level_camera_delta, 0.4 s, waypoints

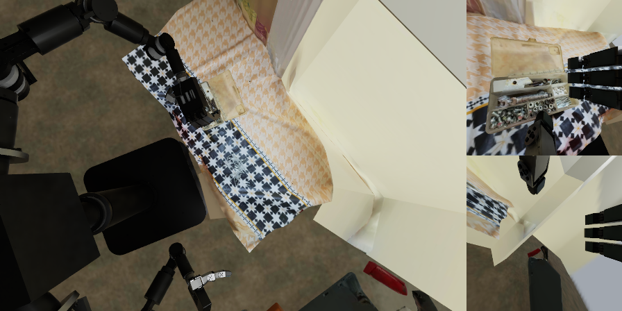R -2 1005 -467, 86 39 34, -38 3 93, 114, tips -112 -40 144, -161 -174 131, -136 -196 131, -109 -214 123. L -151 1116 256, 27 93 24, 83 -10 -54, 63, tips -111 59 136, -123 131 135, -99 150 135, -73 167 129. Camera 1200, 0 100 4, 100 0 0

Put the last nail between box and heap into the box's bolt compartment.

R500500500500500500500t500500500i501501500m501501500r500500500 L502499497499500500499t500501500i500500500m500500500r500500500
